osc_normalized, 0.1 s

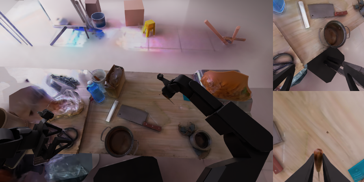R 624 -374 120, 21 16 -96, 54 -84 -2, 15. L 475 147 261, 6 -53 -84, -71 -62 34, 92. Base. Camera 354 -121 745, 46 -12 -88, -24 -97 1

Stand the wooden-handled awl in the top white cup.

[0.036, 0.062, 0.041, 0.020, -0.030, -0.008, 1.00, 0.000, 0.000, 0.000, 0.000, 0.000, 0.000, -0.83, 0.000, 0.000, 0.000]
